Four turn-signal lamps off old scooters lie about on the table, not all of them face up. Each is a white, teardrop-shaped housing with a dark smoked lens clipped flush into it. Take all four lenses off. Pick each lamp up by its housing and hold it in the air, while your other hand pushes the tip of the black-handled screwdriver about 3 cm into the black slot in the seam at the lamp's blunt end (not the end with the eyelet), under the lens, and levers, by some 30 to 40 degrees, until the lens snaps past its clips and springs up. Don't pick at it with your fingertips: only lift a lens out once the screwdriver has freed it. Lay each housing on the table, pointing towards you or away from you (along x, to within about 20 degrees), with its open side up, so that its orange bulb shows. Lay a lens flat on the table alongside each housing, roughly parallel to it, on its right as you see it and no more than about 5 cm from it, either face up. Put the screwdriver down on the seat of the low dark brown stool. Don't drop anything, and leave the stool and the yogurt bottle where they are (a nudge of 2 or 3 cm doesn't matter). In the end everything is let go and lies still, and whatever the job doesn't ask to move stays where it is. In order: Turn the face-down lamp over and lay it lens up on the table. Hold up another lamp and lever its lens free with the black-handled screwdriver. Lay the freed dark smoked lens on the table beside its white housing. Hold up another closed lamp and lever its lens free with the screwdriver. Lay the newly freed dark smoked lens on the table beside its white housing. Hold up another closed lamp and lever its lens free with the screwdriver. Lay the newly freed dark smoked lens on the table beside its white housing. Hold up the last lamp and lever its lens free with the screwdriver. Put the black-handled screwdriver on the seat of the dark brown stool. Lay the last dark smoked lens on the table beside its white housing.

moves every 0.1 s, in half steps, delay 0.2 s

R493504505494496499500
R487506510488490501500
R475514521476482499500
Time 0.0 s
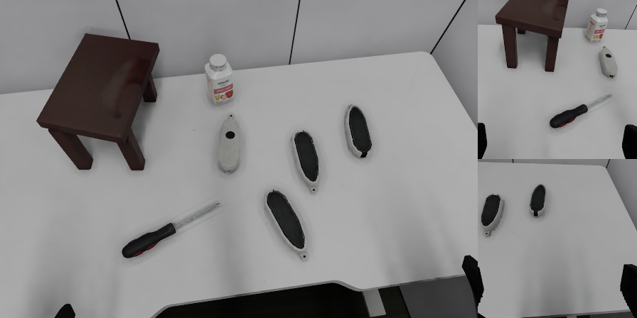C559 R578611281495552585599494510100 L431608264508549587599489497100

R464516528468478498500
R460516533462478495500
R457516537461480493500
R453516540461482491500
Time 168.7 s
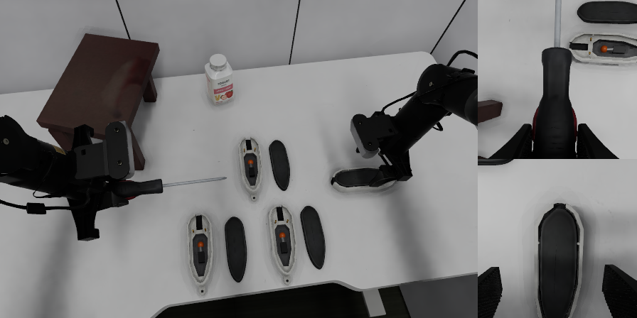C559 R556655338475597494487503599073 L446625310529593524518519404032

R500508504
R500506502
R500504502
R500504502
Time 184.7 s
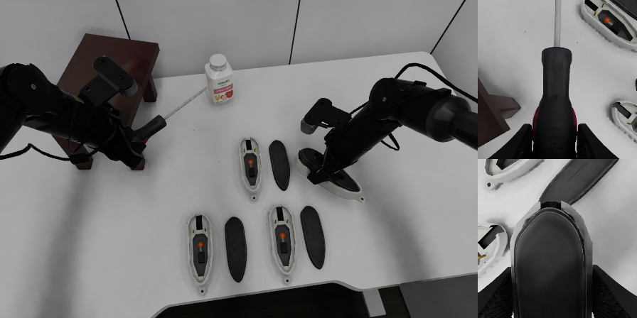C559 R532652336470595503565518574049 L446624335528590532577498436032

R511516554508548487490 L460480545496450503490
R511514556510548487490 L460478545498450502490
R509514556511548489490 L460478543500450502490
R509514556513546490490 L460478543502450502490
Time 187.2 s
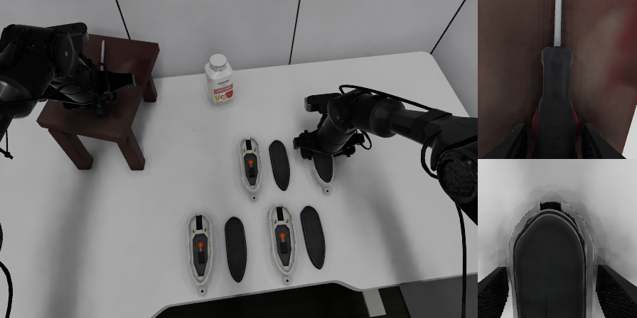C559 R538670358496597524600502509063 L426629359495591541598497518055

R500468516506498499500 L496496503
R500466518506498501500 L496496503
R498466516506498501500 L496496503
R500468516506498499500 L496496503
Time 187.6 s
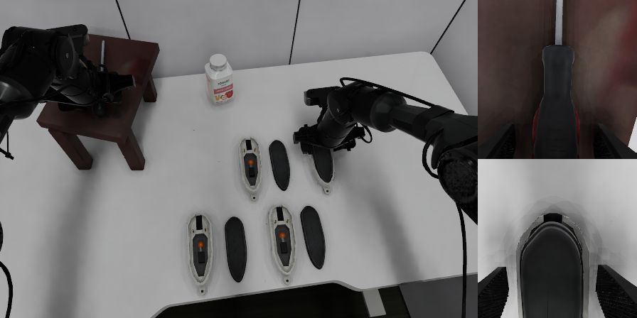C559 R538668359497597523599501510063 L426629359495591541598497518057

R498478516506498499500 L496496503
R498488518506498499500 L496496503
R498492514506498501500 L498496502
R499494510506498501500
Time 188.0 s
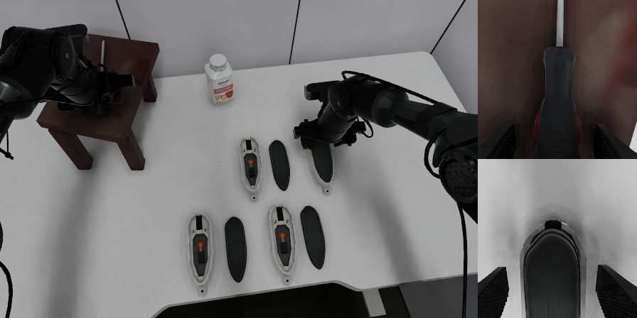C559 R538665360496597524599501510063 L426629359494591542598498518057

R501496508
R501496508
R501496508
R499496508
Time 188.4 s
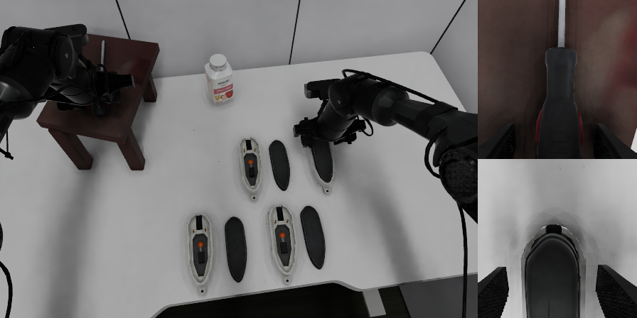C559 R538665361496597525599501511063 L426629359494591542598498518057

R499496508
R499498508
R499498506
R499498506
R499498506
R499498506
R499498506
R500498504
hold
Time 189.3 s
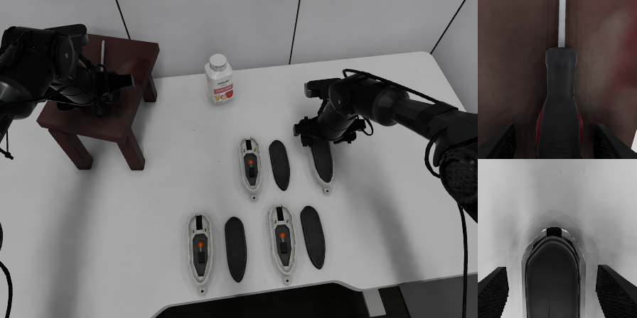C559 R537665362496597526599502511063 L426629359494591542598498518057

hold
hold
hold
R502500500500498498471
R502500500500498498471
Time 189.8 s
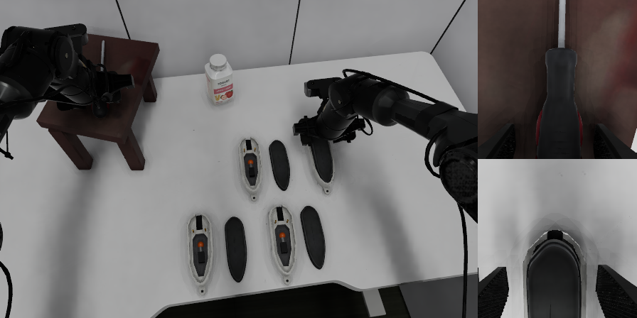C559 R537665362496596526599502511057 L426629360494591542598498518057

R502500500500498498483
R500500500500500498495
R500500500500500500495
R500500500500500500495
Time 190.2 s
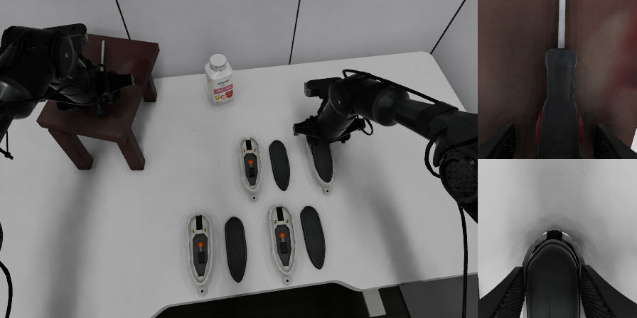C559 R537665362496596526599501511039 L426629360494591542598498518057

R500500500500500500505
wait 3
R500480496
R503460494
R531456496494502497500
R559456497486502496500
R566466500484502496500
R570488501484502498500
R566506502486502500500
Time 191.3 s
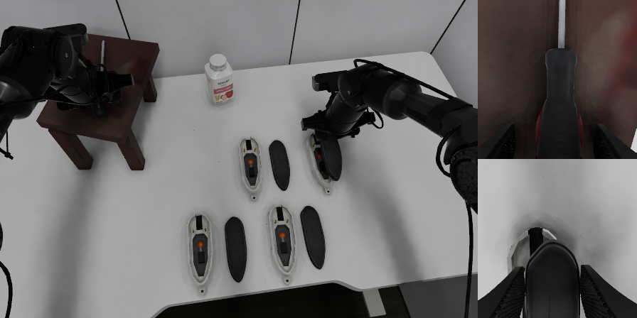C559 R546659362499598520599499511039 L426629360494591542598498518057

R556514505488500502500
R532530502490500503500
R512540499494500501500
R500542500
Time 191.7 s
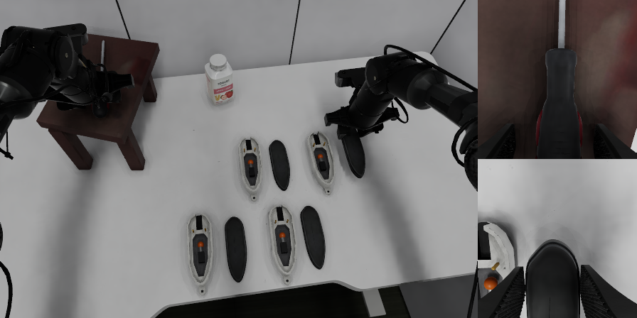C559 R555661363499599516599500510039 L426629360494591542598498518057

R498536500
R496532500
R494528497
R494526499
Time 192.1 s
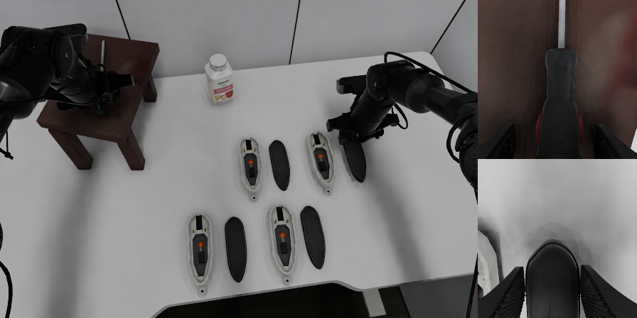C559 R556667363498599515599500510039 L426629360494591542598498518057

R496524498
R496520498
R496520498
R496520498
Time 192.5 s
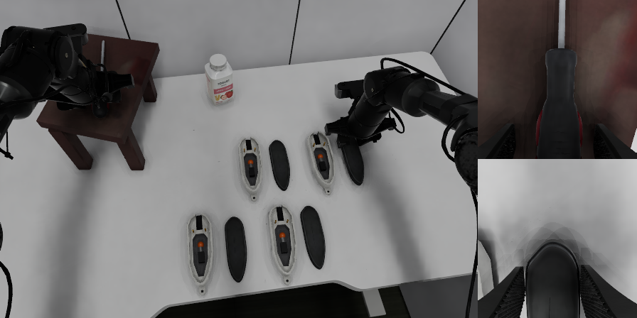C559 R556670363498599515599500510039 L426629360494591542598498518057

R496516498
R496512498
R497508496498500502514
R497506496498500502511
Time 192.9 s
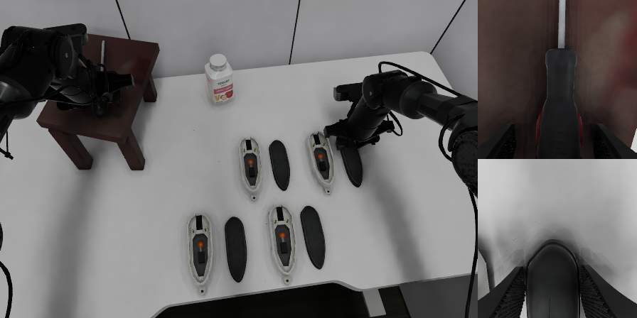C559 R555672363498599515599500510041 L426629360494591542598498518057

R496506498498500502506
R496506498
R496506498
R496504498
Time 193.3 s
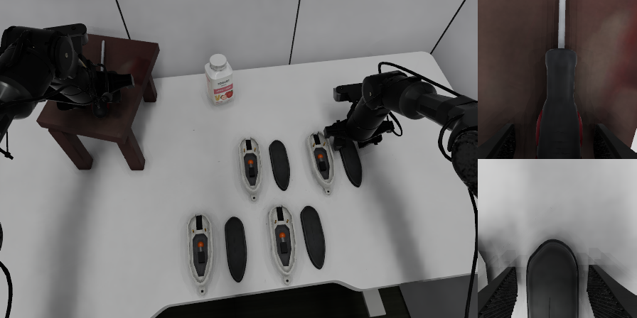C559 R555672363498599515599500511050 L426629360494591542598498518057

R496504498
R496506498
R496506498
R496504498
R496504498
R496504498
R496506498
R496506498
R498504498
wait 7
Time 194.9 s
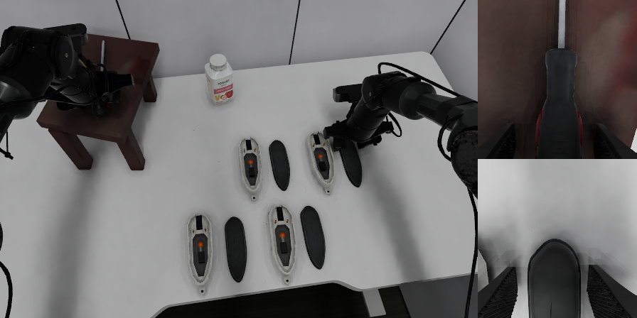C559 R555672362498599514599501511050 L426629360494591542598498518057

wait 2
R500478500 L501480494500500500512
R500456498 L501460488502500500512
R498416488504500500514 L503434478502500500523
R497382475508500501514 L504418470502500500518
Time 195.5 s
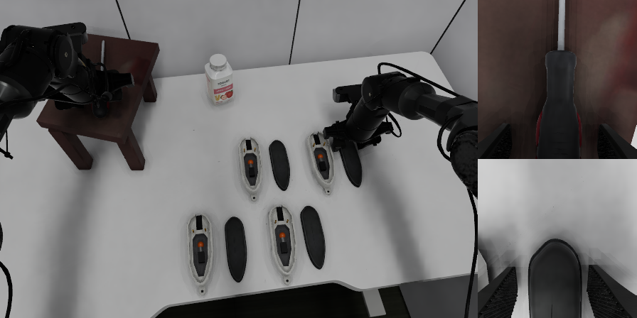C559 R555672362498599514599501511050 L425626360494590543598498519068

R495378461514500502527 L504424468502500500519
R493394447514500502521 L506436470502502500511
R492430451512498499522 L507462479498502500509
R492454467510498499513 L506482485496502501505
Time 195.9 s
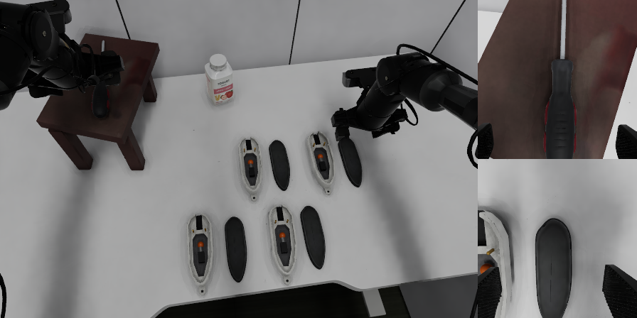C559 R555654358497598519599501511083 L425613357494588547598497519095

R494470481508500499506 L505494489
R495474489508500499500 L505498489
R495474491508500499500 L505496491
R497478494508498499500 L505498491
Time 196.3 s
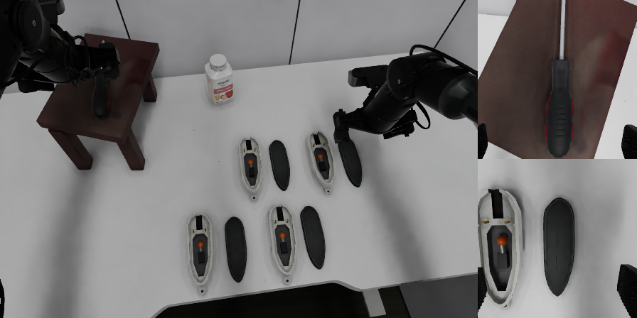C559 R555648353496597522599501511095 L425610356494588547598497520099

R497480494508498499505 L505498493
R497480494508498501505 L503500492
R497480496506500501500 L503500492
R496484498 L503502492
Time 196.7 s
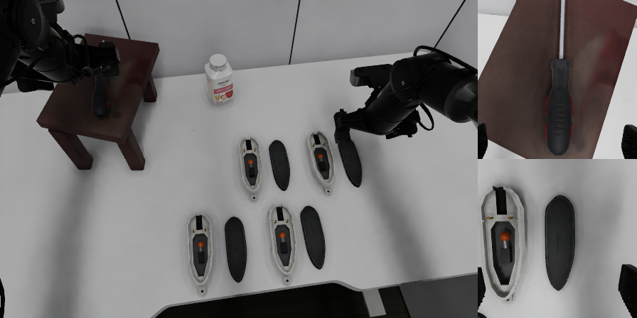C559 R555646351496597524599501511099 L426610355494588546598497520099

R496488500 L503502492
R496490500 L503502492
R496490500 L503502492
R496490500 L503502492
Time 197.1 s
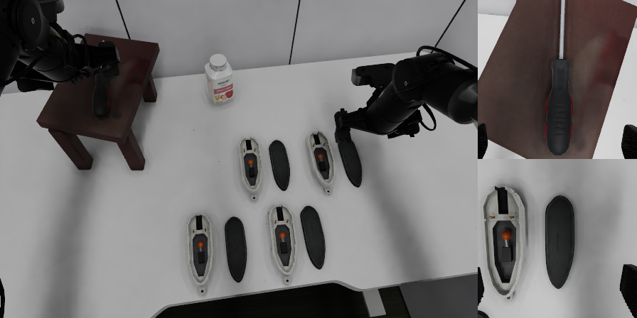C559 R555646351496597525599502511099 L426610355494588546598497520099

R496490500 L503502492
R496492500 L503502494
R498496500 L502502496
hold
hold
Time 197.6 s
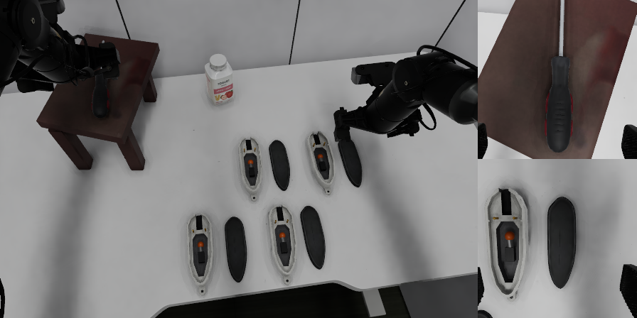C559 R554644351495597526599502511099 L426610355494589545598497519099

hold
hold
hold
hold
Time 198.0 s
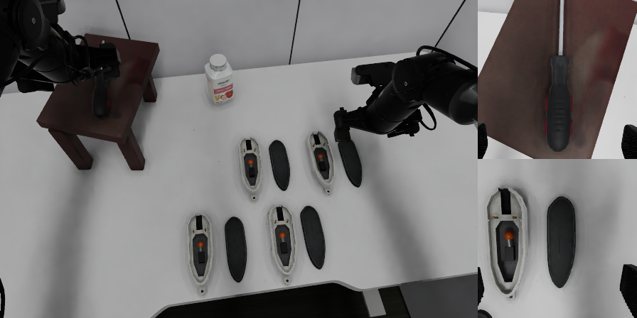C559 R554644351496597526599501511099 L426610355494589545598497519099

hold
hold
hold
hold
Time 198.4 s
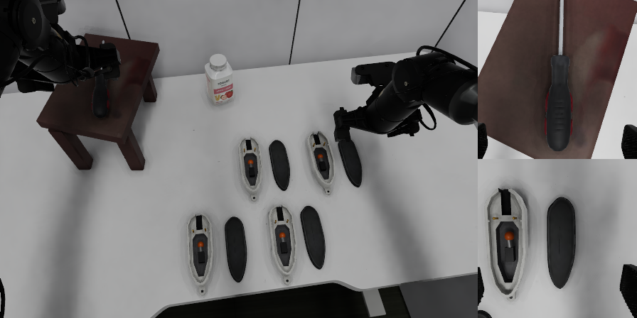C559 R554644351496596526599501511099 L426610355494589545598497519099

hold
hold
hold
hold
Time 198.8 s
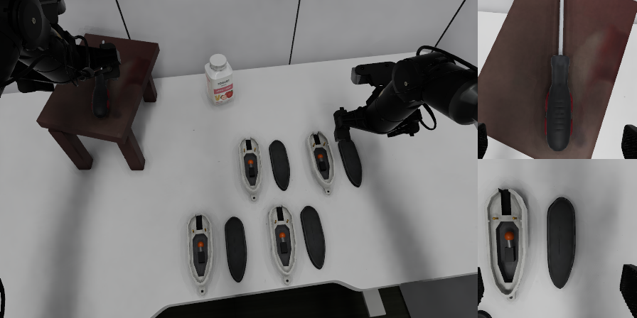C559 R554644351496596526599501511099 L426610355494589545598497519099

done
